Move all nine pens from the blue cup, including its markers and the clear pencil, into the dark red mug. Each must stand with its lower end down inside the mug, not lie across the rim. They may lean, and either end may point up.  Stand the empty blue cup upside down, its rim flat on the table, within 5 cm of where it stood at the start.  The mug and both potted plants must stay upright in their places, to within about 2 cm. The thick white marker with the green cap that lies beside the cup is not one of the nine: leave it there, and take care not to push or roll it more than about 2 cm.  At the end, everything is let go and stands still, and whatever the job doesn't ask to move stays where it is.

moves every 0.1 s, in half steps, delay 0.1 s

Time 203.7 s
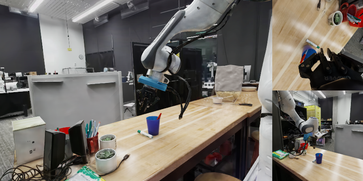C505 R509544446465593509411464527022e587428354

R634506541477548511500
R617504536480542510500
R582500527483532510500
R555498520486524509500
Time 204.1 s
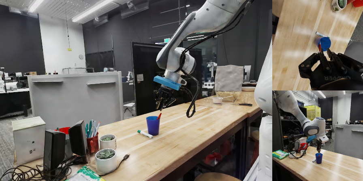C505 R532546453465593510421465551022e592428352

R525494510490514507500
R505492506492508507500
R493492502495504506500
R492490501495502506500
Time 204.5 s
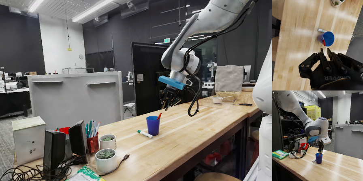C505 R538547455464593510426465558022e594428352

R492490501496500505500
R492490504496500505500
R492490504
R495492506
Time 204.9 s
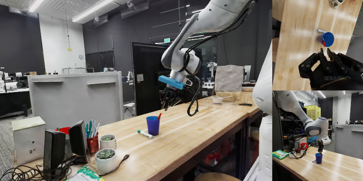C505 R537546454463593509427465559022e594428352

R497494508
R499498509
R498500506
R499504504
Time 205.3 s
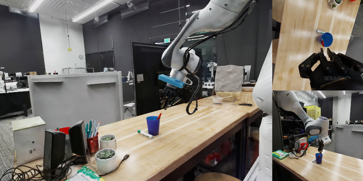C505 R537545454462592509428465559022e594428352

R499506504
R500506503
R500506503
R500506503
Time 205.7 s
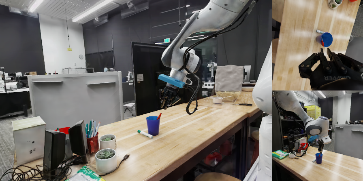C505 R537545454462592508427465559022e594428352

R499504502
hold
hold
hold
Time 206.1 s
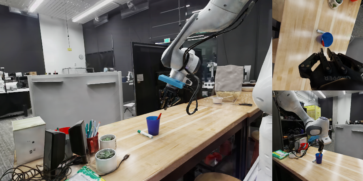C505 R537546455462592508427465558022e594428352

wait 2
R487510491494510498500
R475520480490520497500
R469540482490520497500
R467554488492514497500
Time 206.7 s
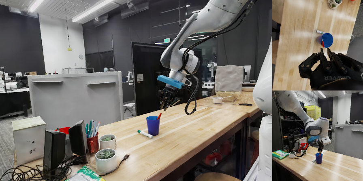C505 R535547454463592507429467562022e593428353

R474562496497510498500
R479562502500508497500
R486544505501506498500
R492524507
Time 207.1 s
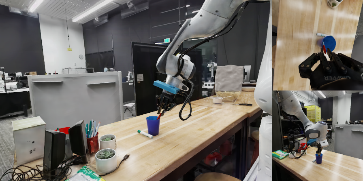C505 R531555452463593505432469566022e589429357

R497508508
R498500506
R498498506
R499498504
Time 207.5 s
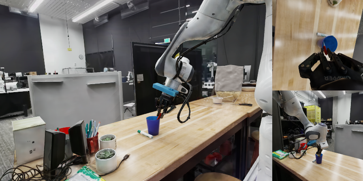C505 R530557452463593505432469567022e587429360

R499500502503500500478
R500500500501500498478
R501502498501500498481
R504502498501502498489
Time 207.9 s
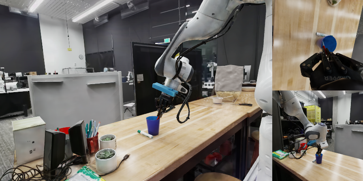C505 R530557453463593507432468566011e587429359

R504502498500502500489
R505502496498502499489
R505502496
R504502495
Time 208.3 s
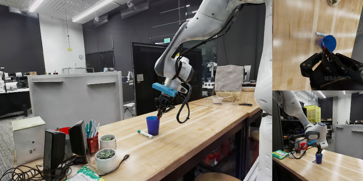C505 R530557453463593507432468566011e587429359

R504502495
R504502495
R510478497
R517454497
R532416501
R542382501
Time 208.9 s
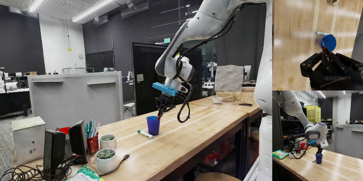C505 R531555454465593507432469567011e588429358

R544358500
R544348500
R534370498
R524396498
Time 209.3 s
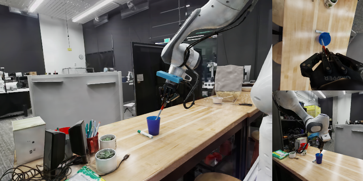C505 R538538455464593508432469567011e595427349

R512438497
R507466498
R503484500
R503490502
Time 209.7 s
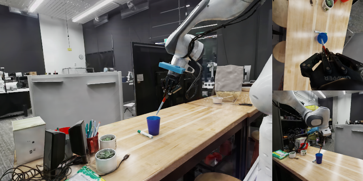C505 R540529454463593508433467567011e599427343

R503490502
R503490502
R500488503
R499490504
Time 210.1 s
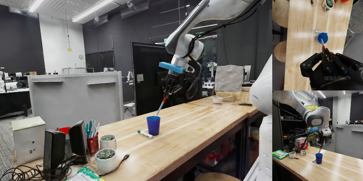C505 R540529454464593507432469567011e599427343

R496494502
R494498501
R496502499
hold
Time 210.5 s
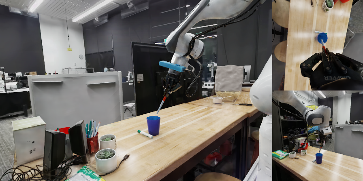C505 R540527454464593507432469567011e599427343

hold
hold
hold
R475498494500498497490
R448492487498498493490
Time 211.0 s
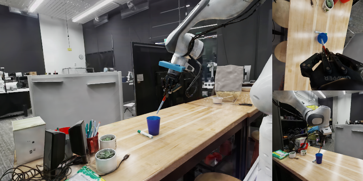C505 R540528454464593507432469567011e599427343

R403482474497496488490
R366474464493494482490
R342470459493494480490
R333472460491494479490
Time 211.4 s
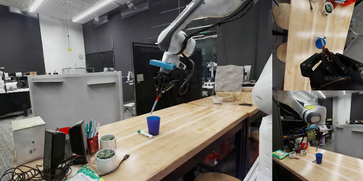C505 R526525449470595504429475566011e596427345

R333474465491494479490
R335476468491494479490
R332480472490494480490
R330482472490494480490
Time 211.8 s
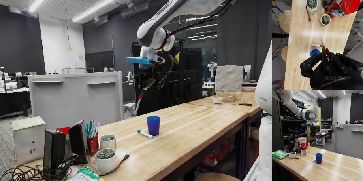C505 R502520441481598499424485564011e588428351

R326486470490494480490
R322490469488494479490
R319496469488494479490
R316500470487492481490
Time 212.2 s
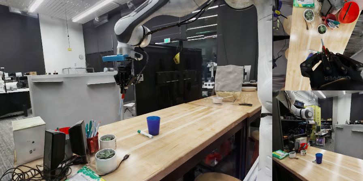C505 R478518434492600495422497562011e574433361

R330504475487494483490
R344508480489494485490
R375506488491496489490
R400502494492496494490
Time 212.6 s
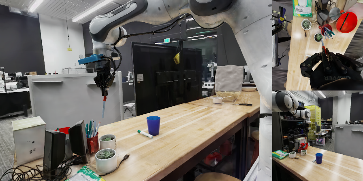C505 R456519428503599490420508560011e557443371

R433498500494498498490
R456492503494498501490
R474488501495498504490
R480488497496498505490
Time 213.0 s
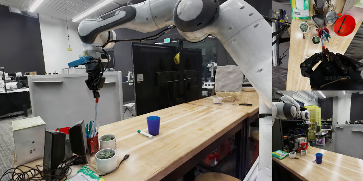C505 R448520429507599489420512559011e548452376

R485488494496498505490
R486490492496498505490
R489494492
R492498494
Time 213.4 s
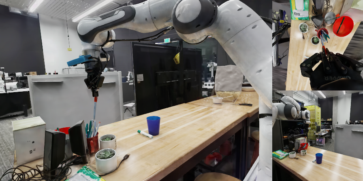C505 R447519429506599489420511559011e547453376

R496500495
hold
hold
hold
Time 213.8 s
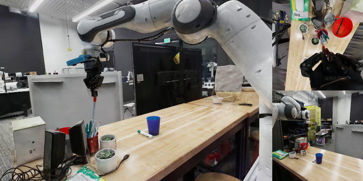C505 R446519428505599488420511559011e547453377

hold
hold
hold
hold
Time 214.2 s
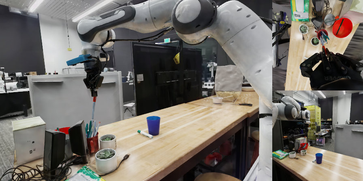C505 R446519428504599487420511559011e547453377

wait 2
R499524492500498500490
R495548484499496502490
R491580471
R489602465
R491608461
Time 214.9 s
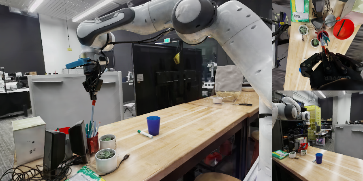C505 R445525426504599486419512558011e547454377

R494604461
R494590464
R496578468
R497564473
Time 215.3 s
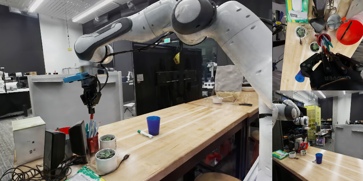C505 R443540420505599485418512556011e546454376

R498554476
R499536484
R500520490
R502510494
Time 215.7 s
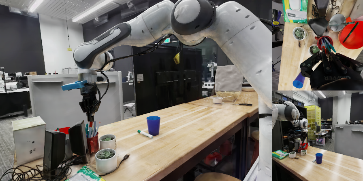C505 R442547417505599485418512556011e545455376

R501506496
R501506496502504501514
R502506497503504500511
R504502498503502500511
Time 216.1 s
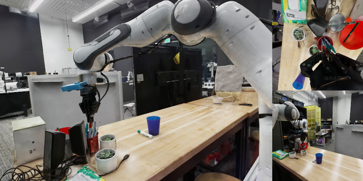C505 R442548417504599485418512557015e545455376

R506500499
R512472511
R517444520
R542440531505472496505
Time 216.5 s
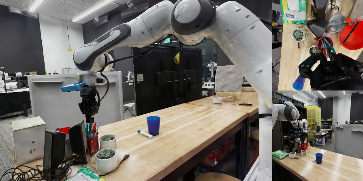C505 R442548417503599486419511557022e545454375

R567448537509442491505
R588470542512410484512
R600490543511390478508
R609506540507378473513
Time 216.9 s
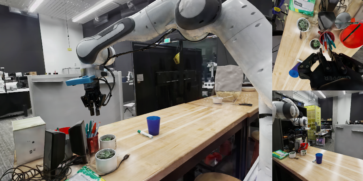C505 R449541422509599492407511534033e548451374

R615512539505374469507
R619512540499374464513
R622510540497374460507
R622508540490374456513
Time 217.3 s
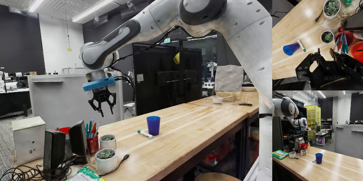C505 R463544428524597505406524475048e551448373

R620506538487376453507
R618506539481378449513
R615506539478380445507
R615508542472384440513
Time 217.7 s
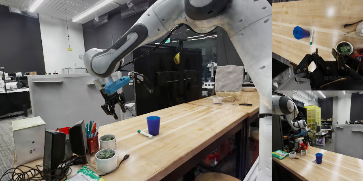C505 R479547434538591518445538425062e555445372

R615508542470386436507
R614510544465392432513
R613510543464394431507
R600508539464406434511
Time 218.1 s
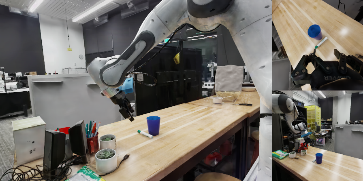C505 R495551440551581530505532405077e557444372

R590504536466418438505
R569498528472438450506
R550492524478452462500
R529486518486468475500
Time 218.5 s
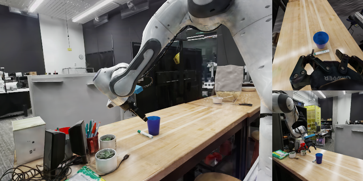C505 R508555444559571538547508412087e558443372

R517480515493480485500
R508478513497488490500
R506478512500492493500
R503478512500492493500
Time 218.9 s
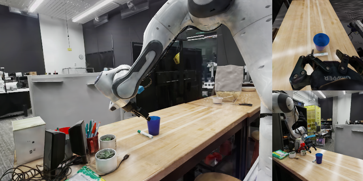C505 R510556444561569540554501416087e558443372

R503480512502492494500
R503484510501494496500
R502490507
R502496504
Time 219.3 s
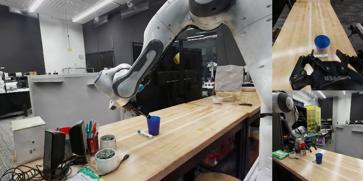C505 R510554446561567542556500417087e558443372

hold
hold
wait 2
R513518512
R527534524
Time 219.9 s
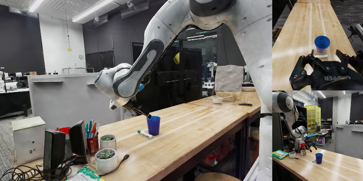C505 R511553446561567542557500418087e559443372

R537548534
R539560538
R539564538
R536566536
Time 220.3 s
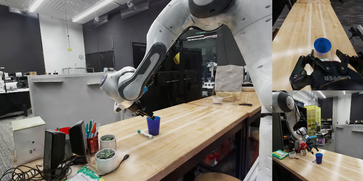C505 R517558450562566542557498418087e560443374

R529560531
R524554528502502507500
R513540519504504505500
R502528514504504505500
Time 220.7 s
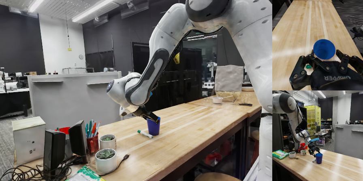C505 R523564454562566542557497418087e560444377

R494520508504504505460
R490516507504502505460
R490516507504502505460
R490516507504502505460
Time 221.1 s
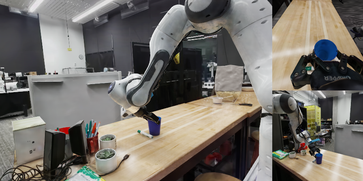C505 R524565454563566541557497418080e560444377

R491516506504502505460
R491516506504502505460
R490516503
R490516503
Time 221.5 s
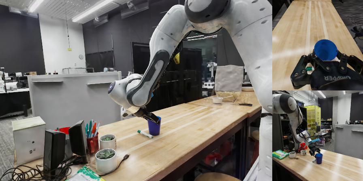C505 R524565455562566542557499418080e560444377

R490516503
R492516501
R498504506487500521490
R503492510477500535490
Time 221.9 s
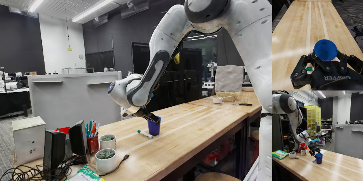C505 R524565455562566542556500417080e561444377

R512488511462500556490
R522482507450500568490
R530484502447498573490
R534486498447496575490
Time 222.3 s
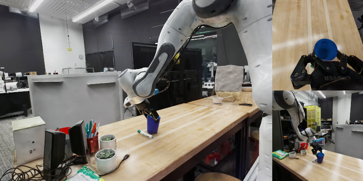C505 R523565459541586528555501416080e569440376

R530498490449494574490
R523506485449492574490
R519514481449492574490
R511522481450490575490
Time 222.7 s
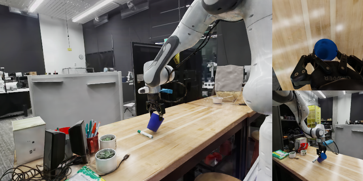C505 R528565462503600503552500415080e579437376

R505526484450490575490
R498530486450488575490
R486528485456486567490
R477524491462486559490
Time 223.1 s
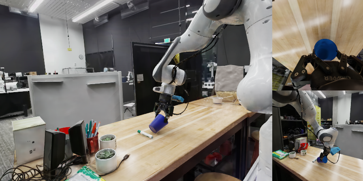C505 R534569462469593481551500414080e585439383

R468522489475486541490
R462524487484486528490
R459512485491488519490
R459500482494488515490
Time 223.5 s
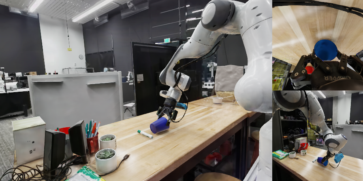C505 R535574463455584471552498414080e589444392

R464496481498488513514
R469496482496490512508
R472496484496490512508
R473494486498490513500
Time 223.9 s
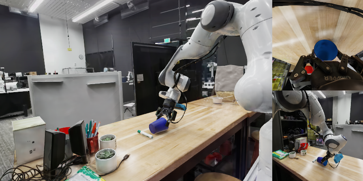C505 R533575462454583469553498415086e589445393

R479486492499492512500
R487480498499494509500
R496480502
R500486503
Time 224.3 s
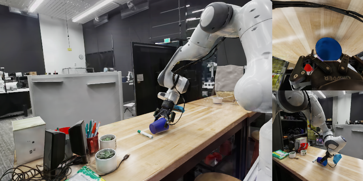C505 R530575461451581467556500417088e589446394

R503492500
R502498497
R501500496
R507484500509502484500
